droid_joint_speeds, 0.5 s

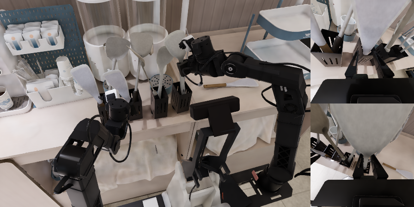R joints 41 108 -101 24 -24 4, 407 -75 270, 86 21 -47, 30 -94 13, 21. L joints -28 98 -30 -53 10 -24, 377 159 150, 91 -29 -28, -19 -92 33, 38. Camera -203 197 769, 65 -18 -74, -26 -96 0

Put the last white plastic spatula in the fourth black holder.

[0.05, 0.13, 0.15, -0.07, -0.09, 0.00, 1.00, 0.04, -0.42, 0.27, 0.14, -0.03, 0.01, 0.50]
